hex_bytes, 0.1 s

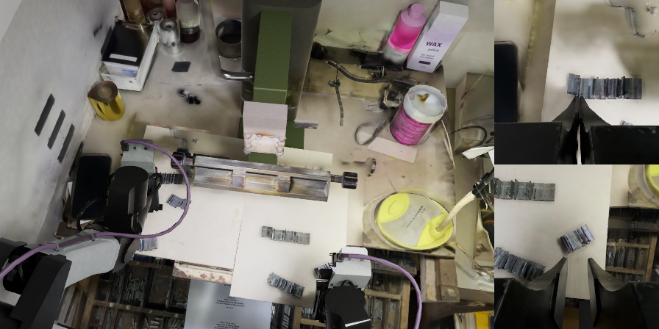R 172 854 158, 4 58 81, 100 1 -6, 22. L -196 881 375, 2 54 84, 100 2 -3, 0. Camera 901, 2 90 43, 100 -2 0

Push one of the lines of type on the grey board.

7F480680E800800800BC480C7FA80E8098037F8FFF
